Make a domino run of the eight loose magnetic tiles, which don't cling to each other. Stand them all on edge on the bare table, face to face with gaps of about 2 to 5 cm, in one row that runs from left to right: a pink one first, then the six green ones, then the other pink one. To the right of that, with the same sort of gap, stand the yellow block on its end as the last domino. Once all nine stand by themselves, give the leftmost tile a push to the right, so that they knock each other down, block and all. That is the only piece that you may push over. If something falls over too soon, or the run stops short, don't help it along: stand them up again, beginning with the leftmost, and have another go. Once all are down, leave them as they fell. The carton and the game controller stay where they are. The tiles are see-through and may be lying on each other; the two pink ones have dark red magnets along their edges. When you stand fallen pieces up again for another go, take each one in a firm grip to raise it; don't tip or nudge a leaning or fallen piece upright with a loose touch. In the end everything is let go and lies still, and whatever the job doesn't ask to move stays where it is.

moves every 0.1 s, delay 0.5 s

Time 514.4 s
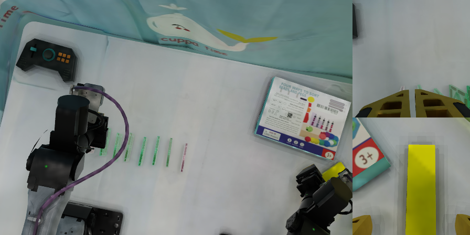C585 R599762231549578538560502420062 L456732271509588547598500482000

R509498496500504496500
R509498497500504496500
R509498497500504496500
R508499497499504496500
R507499497499503496500
R507499497499503496500
R506499497499503497500
R506500497499503497500
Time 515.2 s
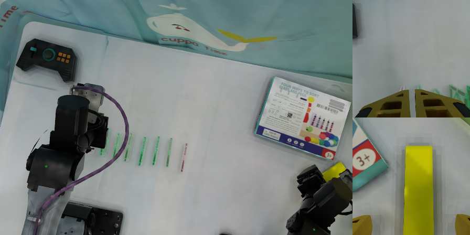C585 R599762231550578538559502419062 L456732271509588547598500482000

R507502497499503497500
R508505497499504496500
R508506497499504496500
R509506497499504496500
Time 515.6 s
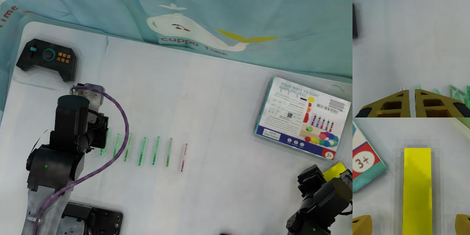C585 R600761231551577538559502419062 L456732271509588547598500482000

R510505499500504495500
R510503499500504495500
R510504499500504495500
R511504500500504495500
R510504499500504496500
R510505499500504496500
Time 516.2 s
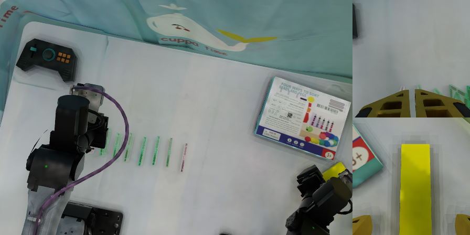C585 R600764231551578537558500419062 L456732271509588547598500482000

R510504499501504496500
R510504499500504496500
R510504499500504496500
R510504500500503496500
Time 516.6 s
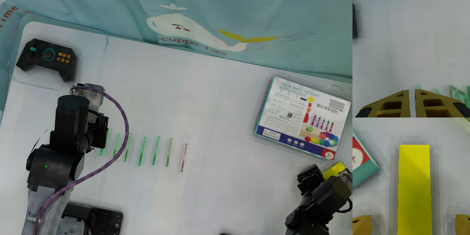C585 R601766231552577536557500418062 L456732271509588547598500482000

R509504499500503496500
R508504498500503496500
R507503498500503496500
R507504497500503496500
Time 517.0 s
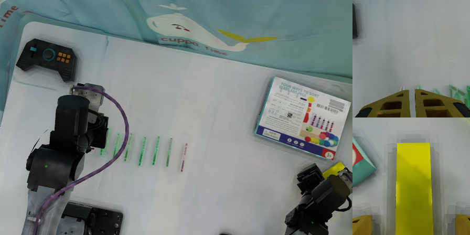C585 R602768232553577536557500418062 L456732271509588547598500482000

R507505497500503497500
R506506496499503497500
R500500500500500500500
R500500500
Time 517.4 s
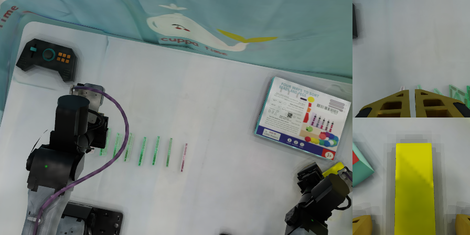C585 R602770232553577536557500418062 L456732271509588547598500482000

hold
hold
R500500499500500500460
R500500499500500500460
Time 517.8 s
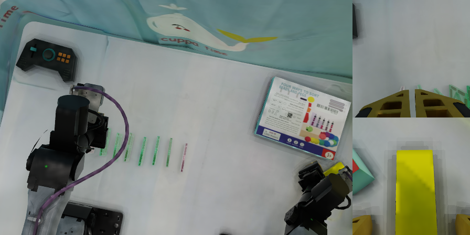C585 R604770233555575538556500417062 L456732271509588547598500482000

R500500499500500500475
R500500499500500500489
R500500499499500500489
R500500499499500500489
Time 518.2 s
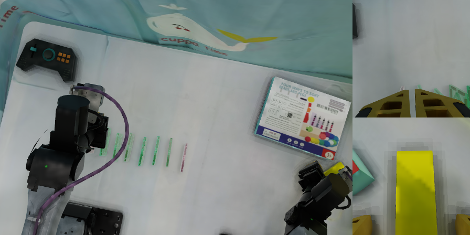C585 R604770233555575538556500417052 L456732271509588547598500482000

R498492499
R496483500
R491473501
R488465505
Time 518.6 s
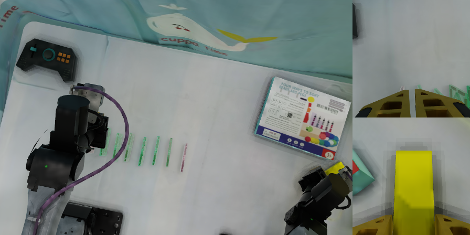C585 R604770233555575538556500417029 L456732271509588547598500482000

R481463505500502504490
R476466501497505509490
R471470497494508516490
R466474495493510521490
R461478493492511523490
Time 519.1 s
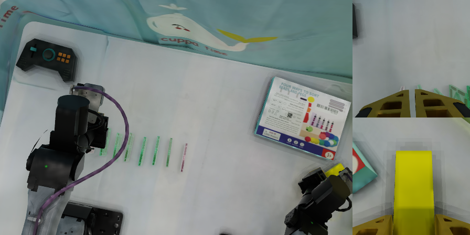C585 R602766233554575538557501418029 L456732271509588547598500482000

R455483492492511526490
R463493491492508521490
R461494491492508522490
R457493493492508523490
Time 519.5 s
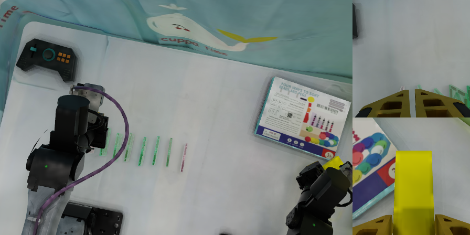C585 R594752238546580539556509417029 L456732271509588547598500482000

R462491497494507519490
R460491499495507520490
R456492497494508521490
R461493498494507519490
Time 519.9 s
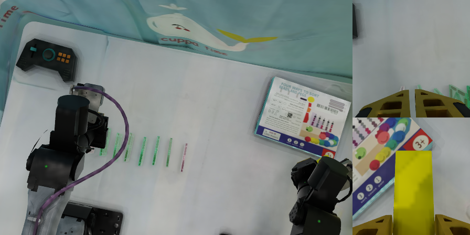C585 R585746238534588534548515414029 L456732271509588547598500482000

R458493499495507520490
R455494499494508521490
R459495499494506519490
R457495500494507520490
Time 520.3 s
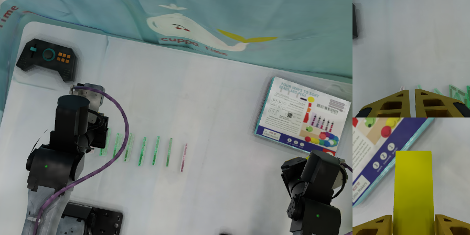C585 R575743239519594529540520411029 L456732271509588547598500482000

R455495500494508521490
R460495499495507519490
R458496500495507520490
R455496501494508522490
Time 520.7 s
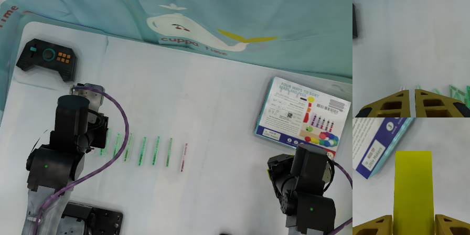C585 R562741241501596527531525408029 L456732271509588547598500482000

R462497501495506519490
R460499503495506521490
R457499505495507523490
R451502506495507526490
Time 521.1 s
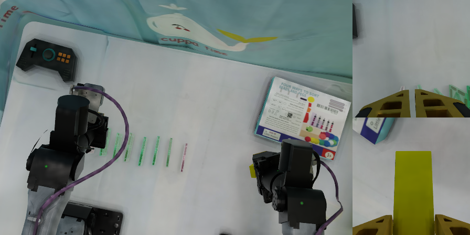C585 R553741242488596525522528406029 L456732271509588547598500482000

R451506505494508528490
R454507504494508529490
R457506506495508530490
R461505507496508530490
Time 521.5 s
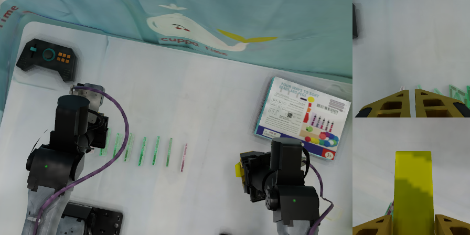C585 R541740243470592524510528404029 L456732271509588547598500482000

R465505507496507531490
R470506506497506527490
R475506506498504524490
R482501506499502517490
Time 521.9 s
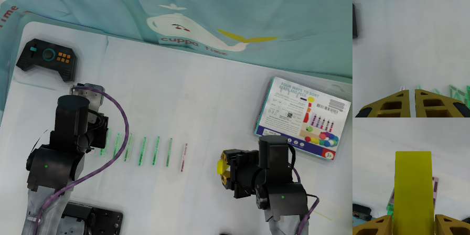C585 R531743243453585523497525403029 L456732271509588547598500482000

R486501505498501512490
R489502503497499508490
R490507500494499506490
R492509497493499504490
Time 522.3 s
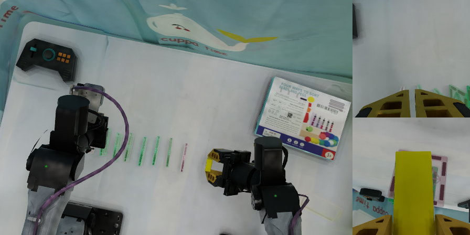C585 R523748244434571526482518403029 L456732271509588547598500482000

R492508496493499504490
R492508496494498503490
R492509496493498503490
R492507495494498503490
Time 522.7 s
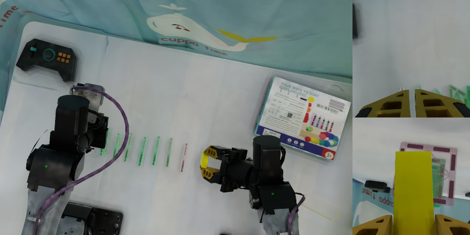C585 R522749246430566526479516404029 L456732271509588547598500482000

R492503496496498503490
R492500496498498503490
R492500496498498503490
R493500496497498503490
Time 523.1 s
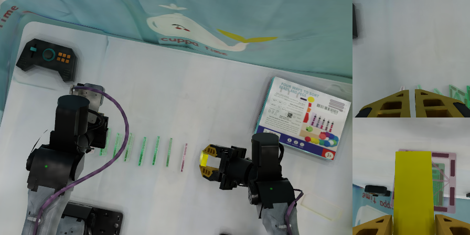C585 R522752247430567524478511403029 L456732271509588547598500482000

R493501495497498503490
R493501495497498503490
R493501495497498503490
R493501495497498503490
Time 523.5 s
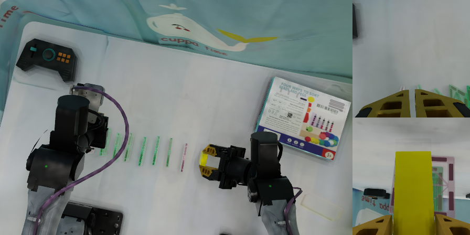C585 R521752247430567523477510403029 L456732271509588547598500482000

R493501495497498503490
R494501495498498503490
R495501496498498502490
R497501498
R498500498
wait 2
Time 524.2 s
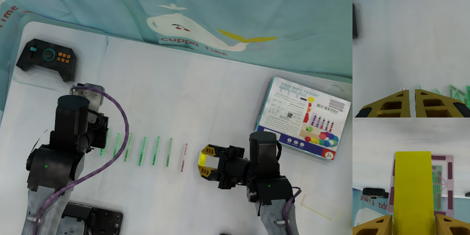C585 R520752246429567522478509403029 L456732271509588547598500482000

hold
R498502499498500501490
R497505499497500501490
R497507500496500500490
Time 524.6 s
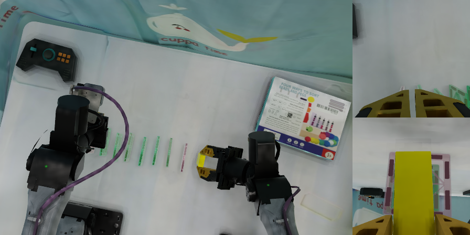C585 R520753246428566521479507403029 L456732271509588547598500482000

R498509500496500500490
R499507501496500500490
R500506502
R500505502498500500490
R500503502498500500490
R500503502
R500503503498500500490
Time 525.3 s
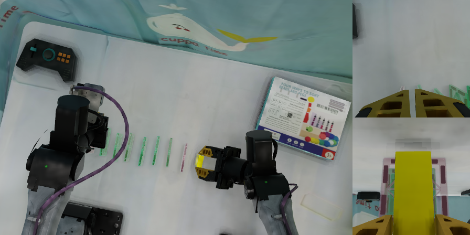C585 R519755245428567517479502402029 L456732271509588547598500482000

R500503503
R500504503498500500490
R500500500500500500490
R500500500
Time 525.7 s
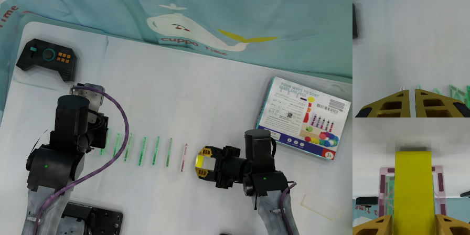C585 R519757245428568515479499402029 L456732271509588547598500482000

hold
hold
R501500500500500499533
R501500500500500499533
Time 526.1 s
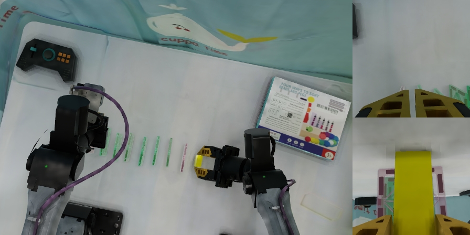C585 R518758245427567514480498402029 L456732271509588547598500482000

R501500500500500500522
hold
hold
hold
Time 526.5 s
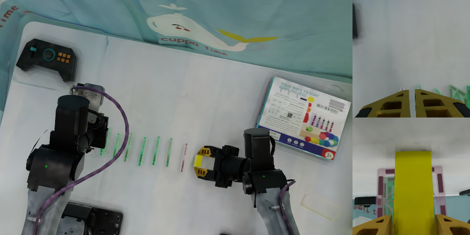C585 R518758245427567514480498402038 L456732271509588547598500482000

R508497499 L494502500499504499500
R515494497 L488503501498508497500
R520488496 L484507499497515495500
R522482495 L487512495495521492500
R522471494 L493518491493527491500
R522463492 L497522487492531489500
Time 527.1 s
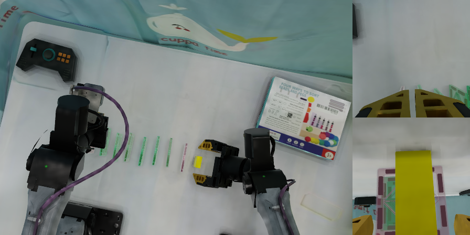C585 R518758245427566514480498402060 L456732271509588547598500481000

R524458489 L500523484493531488500
R524457485500498500500 L502522483494530488500
R519464483498497500500 L506517483496526489500
R515468481498497501534 L505520481495526488500
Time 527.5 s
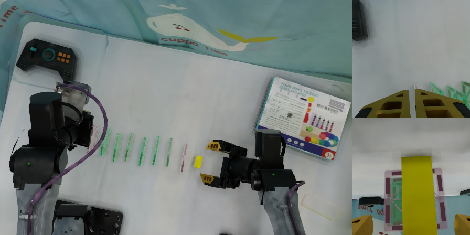C585 R524756245427567515479498402060 L448733272515588545597497475000

R513471482497497501534 L502523479494526487500
R509478485497498501518 L500527477492527485500
R504484487498498501500 L501526477493528485500
R500490488497498501500 L504521478494528484500
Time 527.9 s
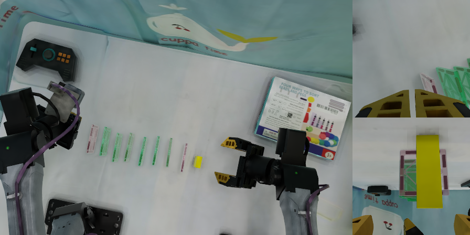C585 R533744246428567518478502403060 L443740270531589533587487453000

R500492491 L505515480496526485500
R501492493 L507507484497521486500
R501492495 L508503487497519487500
R501492495 L509501488496517487500
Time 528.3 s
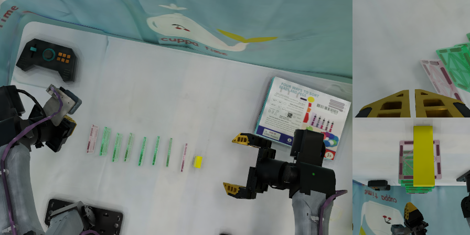C585 R536738244427567516480502402093 L439749266543588518574477436000

R502492495 L509502488495515487500
R502492495 L509501486494511488500
R502492495 L509500486494509488500
R502492496 L510499487494508489500
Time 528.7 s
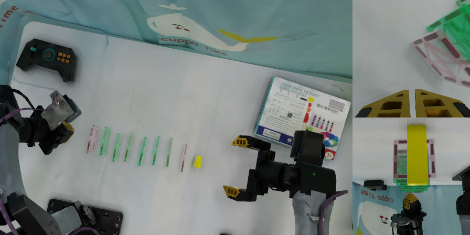C585 R536738243427567515481501402093 L437755263551586506558470424000

R502492496 L510500487493508489500
R501493496 L511499487493507490500
R500494496 L510496488493504491500
R500494496 L510494488494503492500
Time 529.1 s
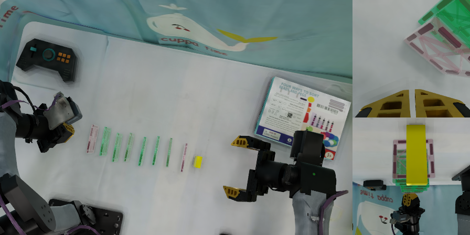C585 R536738242427567514481501402093 L437758262556583497544467416000

R501494497 L510492489493501493500
R501494497 L510493489493501493500
R501494497 L510493489493501493500
R501495497 L509493489493500493500
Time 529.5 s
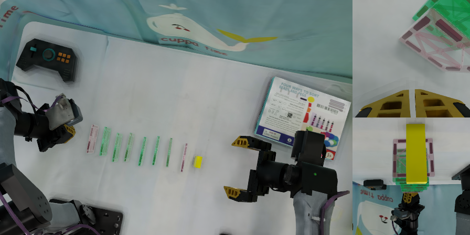C585 R536738242427567514481500402093 L437760261558581493537465414000

R500495497 L509493489493500493500
R500496497 L509493489493500493500
R500496497 L510493489493501493500
R500496497 L510493489493501493500
R500496497 L509493490493500493500
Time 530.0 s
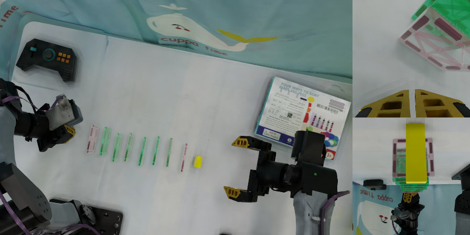C585 R536738242427567514481500402093 L437760261558581493537466414000

R500496497 L508493490494500493500
R500496498 L508494491494500493500
R500496498 L509494491494500494500
R500497499 L508494491494500494500
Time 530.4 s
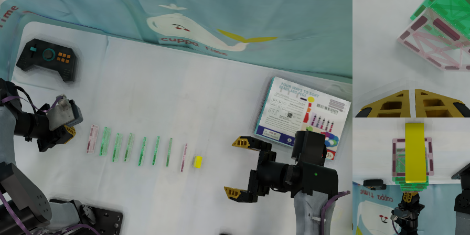C585 R536737242427567514481500402093 L437760261559581492536465414000

R500498499 L508494491494500494500
L508494491494500494500
L508494491494500494500
L508494491494500494500
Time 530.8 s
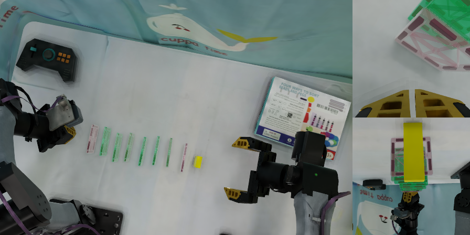C585 R536737242427567514481499402093 L438760261559580491536464414000

L508494491494500494500
L508494492495499494500
L507495494496499495500
L505496497498499497500
L503497498
L503498499
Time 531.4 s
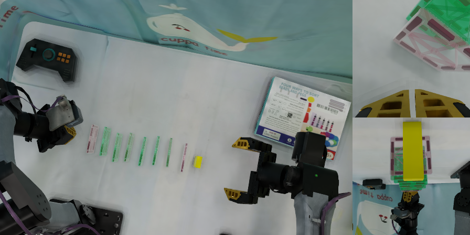C585 R536737241427567514481499402093 L438759260560579489535462414000

L503498499
L509498498
L514498497
L521498495
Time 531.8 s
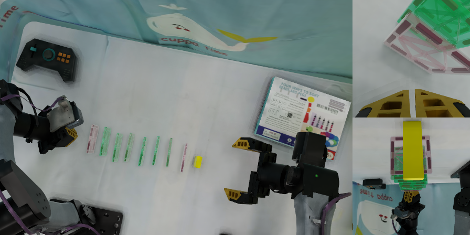C585 R536736241427567514481499402093 L439759259562578488534459415000

L527498493
L530498493
L529497497502497500500
L526498498502496500500
L524498499502495500500
L516493501503495501500
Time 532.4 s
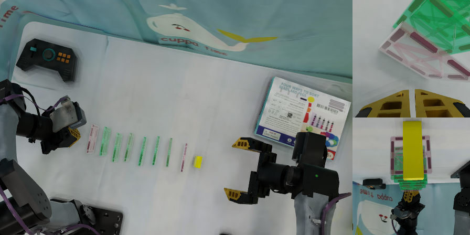C585 R536736241427567514481499402093 L443759257563576484532456416000

L510487503503495501500
L496476506507496501528
L486466507511497500528
L476455508515497501540
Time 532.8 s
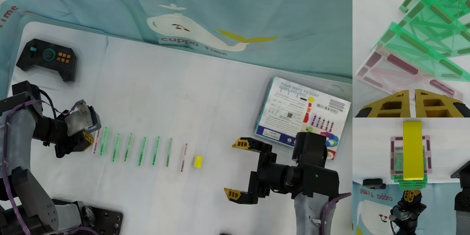C585 R536736241427567514481499402093 L451758255563576483531456416000

L470449506518499501538
L472452502517501501540
L476458499516502500536
L487473496510503500521
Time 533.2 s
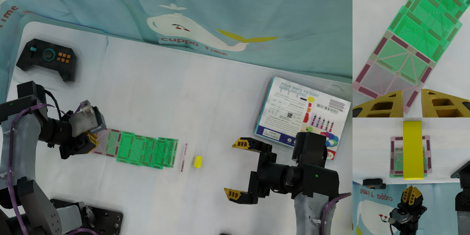C585 R536736241427567514481499402093 L452755256562577486532458415019

L497484495506503499507
L503490495504503499500
L503492497503501500500
L502493498503500500500
